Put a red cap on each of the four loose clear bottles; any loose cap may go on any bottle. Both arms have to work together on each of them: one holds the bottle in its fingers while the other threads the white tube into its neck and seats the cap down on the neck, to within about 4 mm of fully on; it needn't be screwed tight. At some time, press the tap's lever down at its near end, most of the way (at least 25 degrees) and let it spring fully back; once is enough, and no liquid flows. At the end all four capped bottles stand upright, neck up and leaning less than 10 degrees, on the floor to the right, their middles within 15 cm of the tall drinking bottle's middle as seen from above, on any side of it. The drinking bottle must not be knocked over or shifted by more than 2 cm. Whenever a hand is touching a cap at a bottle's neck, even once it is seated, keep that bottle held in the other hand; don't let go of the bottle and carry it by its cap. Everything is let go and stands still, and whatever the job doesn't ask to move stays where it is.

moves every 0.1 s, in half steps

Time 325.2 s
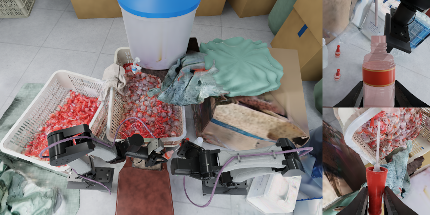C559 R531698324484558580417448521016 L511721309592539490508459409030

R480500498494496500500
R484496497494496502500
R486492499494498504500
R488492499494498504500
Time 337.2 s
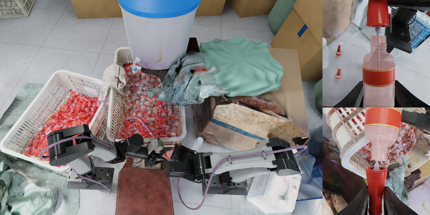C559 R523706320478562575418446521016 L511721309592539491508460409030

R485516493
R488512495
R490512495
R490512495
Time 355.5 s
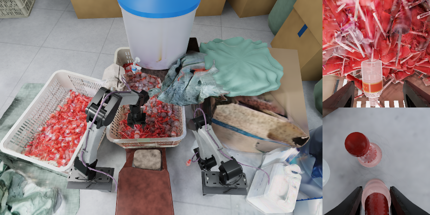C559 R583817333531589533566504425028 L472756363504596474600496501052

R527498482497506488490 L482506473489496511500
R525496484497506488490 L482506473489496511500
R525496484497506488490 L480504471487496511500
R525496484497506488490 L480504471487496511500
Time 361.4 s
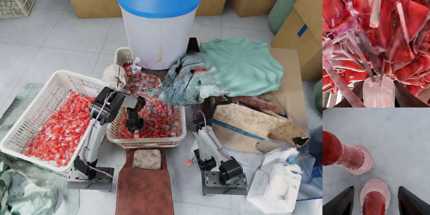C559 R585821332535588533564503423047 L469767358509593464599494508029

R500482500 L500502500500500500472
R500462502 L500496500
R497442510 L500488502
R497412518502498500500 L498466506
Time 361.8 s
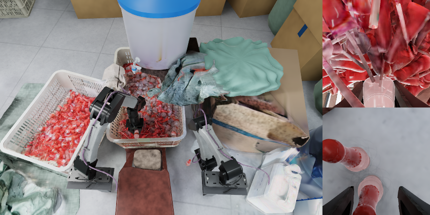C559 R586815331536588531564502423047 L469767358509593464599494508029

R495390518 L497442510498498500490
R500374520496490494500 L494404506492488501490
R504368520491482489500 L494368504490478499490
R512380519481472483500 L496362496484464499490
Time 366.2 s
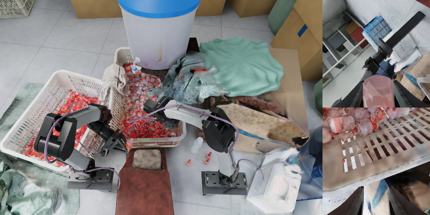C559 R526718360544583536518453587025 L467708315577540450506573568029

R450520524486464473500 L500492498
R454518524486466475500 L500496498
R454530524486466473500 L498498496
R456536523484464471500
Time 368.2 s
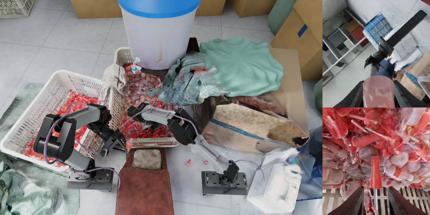C559 R506749374549578540463477590025 L467708315578539450506574567029

R517526509497496490500
R514520505499496492500
R512516503499496492500
R510510501499496492500
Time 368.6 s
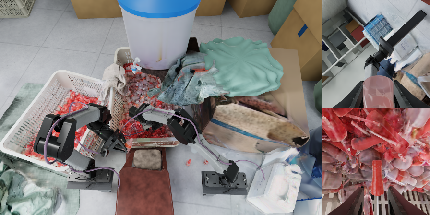C559 R507752375549578539462478590025 L467708315578539450506574567029

R506504504500496494500
R506504502499496492500
R508504501499496492500
R508504501500498494500
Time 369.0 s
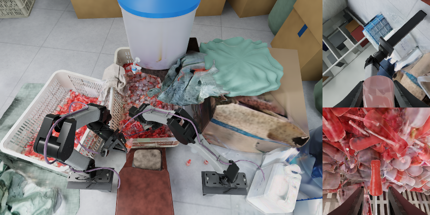C559 R507752375549577540461478589025 L467708315578539450506574567029

R506504500
R504502498
R504502498
hold
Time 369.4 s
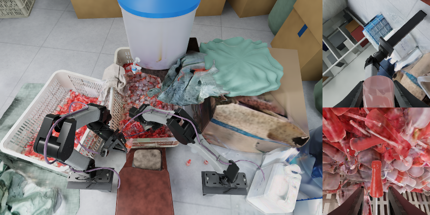C559 R508752375550576541460479589025 L467708315577539450506574567029

hold
hold
R504502504
R507506508502500498500
R507508510
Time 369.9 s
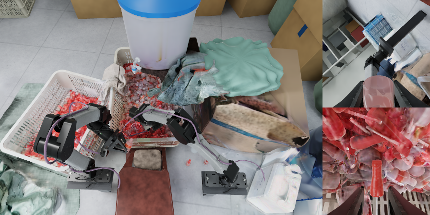C559 R509752376551576540460479589025 L467708315577539450506574567029

R507512512504498498500
R507514512
R505514512506498500500
R505518512
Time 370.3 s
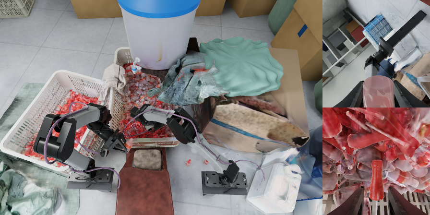C559 R510754377552574541459479589025 L467708315577539450506574567029

R503518514
R503518512504498500500
R505518512
R505520510
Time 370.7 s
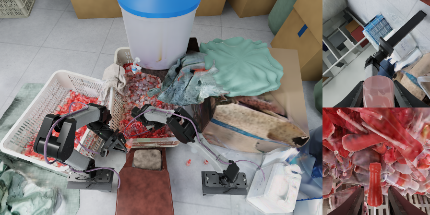C559 R511755378553574542458479589025 L467708315577539450506574567029

R505518508
R505518510
R505520510
R505518510
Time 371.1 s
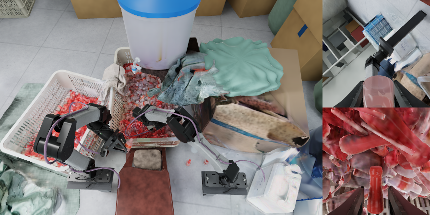C559 R513757379553573542458479588025 L467708315577539450506574567029

R505520508
R507520508
R504518506500500502500
R500514506
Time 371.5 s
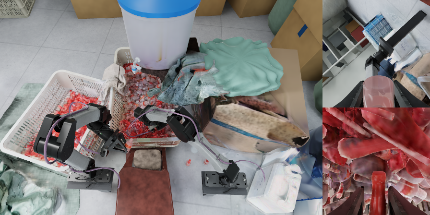C559 R515759379554573542458480589025 L467708315577539450506574567029

R496508504
R494506504
R492504505
R492504505
R492504505
R492504505
R494504504
R494504504
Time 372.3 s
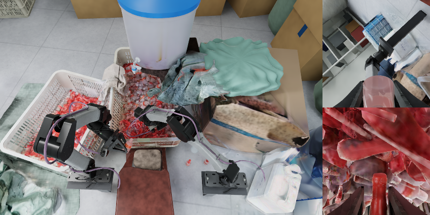C559 R514760380553573542458480589025 L467708315577539450506574567029

R494504502
R496502502
hold
hold
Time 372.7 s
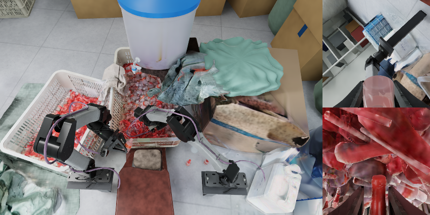C559 R514760380553573542458479588025 L467708315577539450506574567029

R498500504500500502475
R500498506500500500475
R506498502500500498485
R506498500500500498485
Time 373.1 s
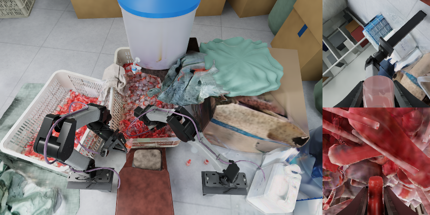C559 R513760381552574543458478588016 L467708315577539450506574567029

R506498500500500498485
R506500500
R502496496
R500492494
R491480489
R483470483
R467446468500502502490
R456428453500506506490
R451424440502512520490
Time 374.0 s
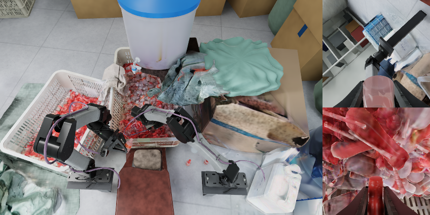C559 R509756379550574544460475588016 L467708315577539450506574567029

R449420440502520532490
R458420447505526544490
R463420457508530550490
R463428461508530554490
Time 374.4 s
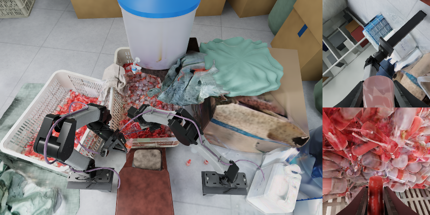C559 R504749372542581541474468591016 L467708315577539450506574567029

R455438465508530558490
R451444466509530560490
R447442466509528562490
R445438468509528564490
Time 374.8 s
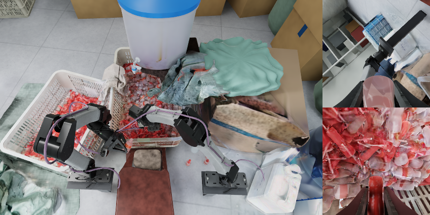C559 R501745368528588538494462592016 L467708315577539450506574567029

R444434470509528565490
R444430472509528565490
R446430474507528566490
R446426474507526566490
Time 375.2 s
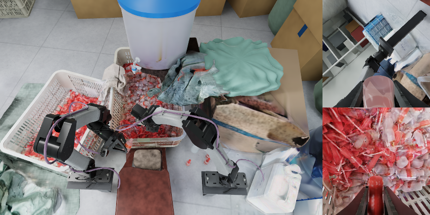C559 R497739364510592539516460590016 L467708315577539450506574567029

R448424474507526568490
R448420476509526567490
R448418476509524567490
R446418478509524569490
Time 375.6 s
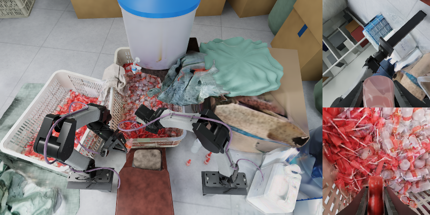C559 R494733360493591541536464586016 L467708315577539450506574567029

R446418478509524569490
R448418478507524570490
R448416478508524572490
R448414478508524572490
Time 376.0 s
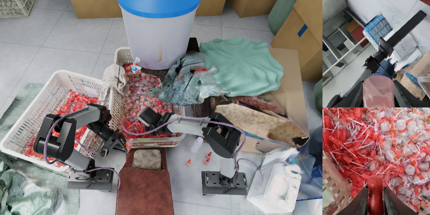C559 R491728357476585546554473580016 L467708315577539450506574567029

R450414476508524574490
R450412478506524574490
R452410478506524574490
R452406480504524576490
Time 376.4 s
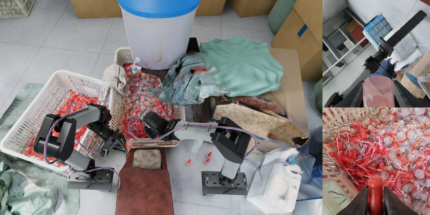C559 R488723353461577551568487572016 L467708315577539450506574567029

R454404479506524576490
R458400481506524576490
R463396485506524576490
R467390488506524576490
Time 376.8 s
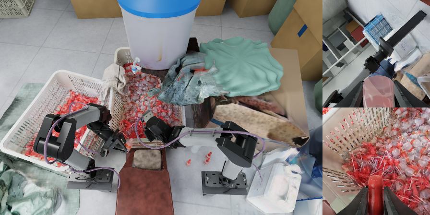C559 R484718349448564556576505565016 L467708315577539450506574567029

R469386490506526578490
R473382492508526578490
R477380492508526578490
R483378493506524578490
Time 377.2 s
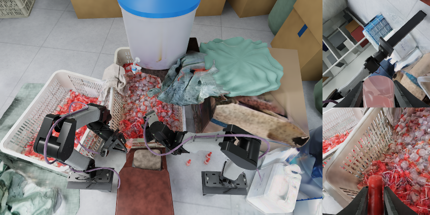C559 R481710348440549563579525556016 L467708315577539450506574567029

R489374493506524578490
R495372492506524580490
R499374490504524580490
R503376488504522578490
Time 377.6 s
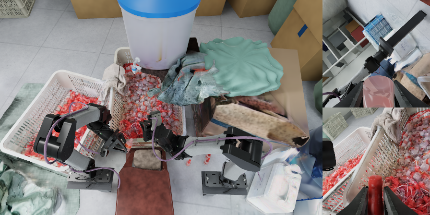C559 R480701347437531571575545548016 L467708315577539450506574567029

R509378487502522578490
R515382483502520580490
R518386479500520580490
R514408477499516566490
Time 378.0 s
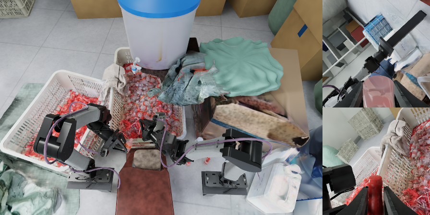C559 R480691345438514577565564541016 L467708315577539450506574567029

R508426477500510552490
R506446479501506540490
R504464480500504530490
R500478478500504524490
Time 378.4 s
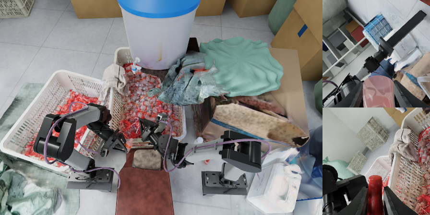C559 R480686343440505579557573539016 L467708315577539450506574567029

R498482476500502522490
R501482482500502520490
R505476488499500518490
R505476492499500516490
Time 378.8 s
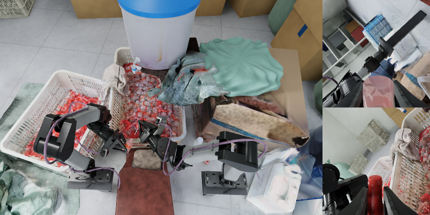C559 R479687341441503580555575538016 L467708315577539450506574567029

R505476490499498514490
R505478490499498514490
R505478490501498514490
R503478490501498512490
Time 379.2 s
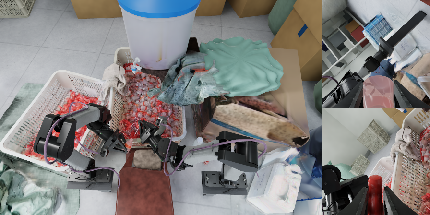C559 R480687341440502580553576538016 L467708315577539450506574567029

R501478492501498510490
R502482496500500506490
R502486498
R502490500
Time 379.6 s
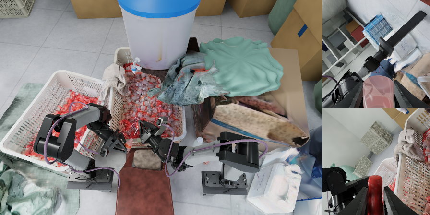C559 R480685340440500580550578538016 L467708315577539450506574567029

R500496500
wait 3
R498500496
R495502492498500502490
R493504488
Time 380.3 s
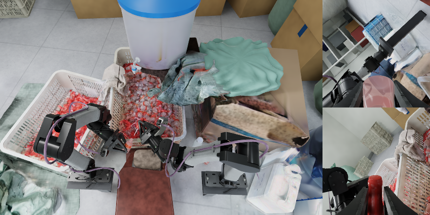C559 R480684339440499580550578538016 L467708315577539450506574567029

R493506487
R491508489
R491512491
R492512497
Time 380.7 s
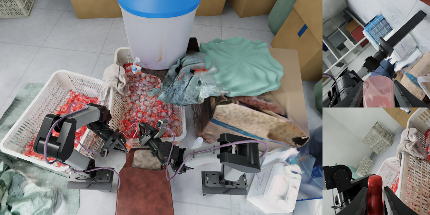C559 R479684337440499580548579538016 L467708315577539450506574567029

R492514501
R492516503
R492516503
R492516503
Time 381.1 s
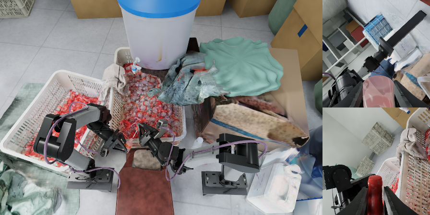C559 R479685337440499580549579537016 L467708315577539450506574567029

R494512502
R496502500
R496496500
R498496500
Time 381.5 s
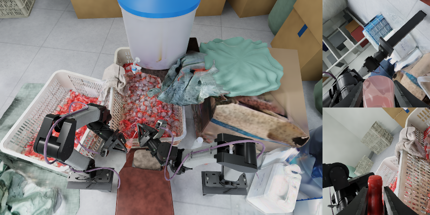C559 R479686337440499580549579537016 L467708315577539450506574567029

hold
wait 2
R500504502498500500490
R500506502496500502490
R500506502
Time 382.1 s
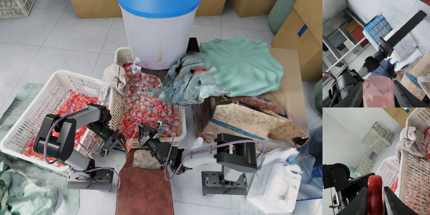C559 R478686337440499580548580537016 L467708315577539450506574567029

R500506502
R498506500
R498508498
R498508496
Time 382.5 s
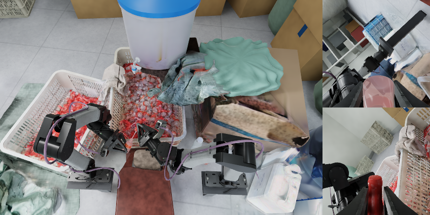C559 R478687337440500580548580536016 L467708315577539450506574567029

R498506494
R495502492
R496502494
R496504494
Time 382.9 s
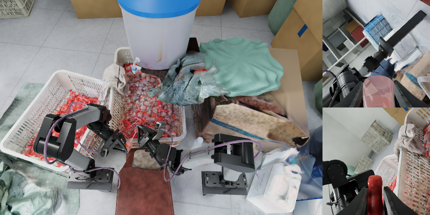C559 R478688336440501580549580536016 L467708315577539450506574567029

R495504492
R491508487
R489510483
R487512481
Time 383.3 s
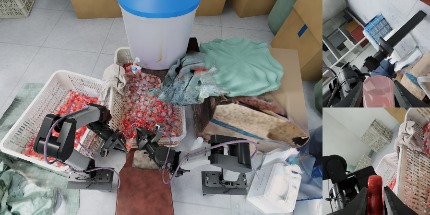C559 R476690334440501580549579536016 L467708315577539450506574567029

R488512481
R489512483
R489512483
R489510485
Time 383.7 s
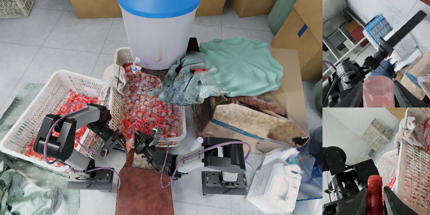C559 R474693331440501580549579536016 L467708315577539450506574567029

R491508485
R493506488
R493510488
R493512488
